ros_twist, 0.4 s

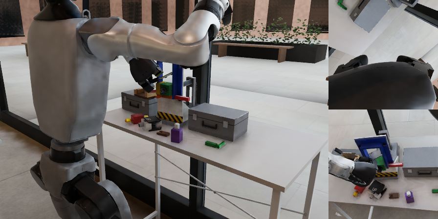R 344 -220 395, 60 8 -80, 54 69 48, 52, tips -27 55 130, -29 117 127, -56 47 56. L 340 55 169, 78 27 -56, -31 -62 -72, 15, tips 10 67 124, 7 86 128, 44 34 51. Camera -389 -638 381, 72 62 -30, 65 -76 0

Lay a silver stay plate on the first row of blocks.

right_twist: {linear: {x: 0.000, y: 0.000, z: 0.000}, angular: {x: 0.00, y: 0.00, z: 0.00}}
right_gripper: {position: 0.058}
right_thumb: {thumb_x: 0.000, thumb_y: 0.000, thumb_z: 0.000}
right_index: {index_x: 0.000, index_y: 0.000, index_z: 0.000}
right_middle: {middle_x: 0.000, middle_y: 0.000, middle_z: 0.000}
left_twist: {linear: {x: -0.001, y: 0.007, z: -0.003}, angular: {x: 0.33, y: 0.01, z: -0.01}}
left_gripper: {position: 0.000}
left_thumb: {thumb_x: 0.000, thumb_y: 0.000, thumb_z: 0.000}
left_index: {index_x: 0.000, index_y: 0.000, index_z: 0.000}
left_middle: {middle_x: 0.000, middle_y: 0.000, middle_z: 0.000}
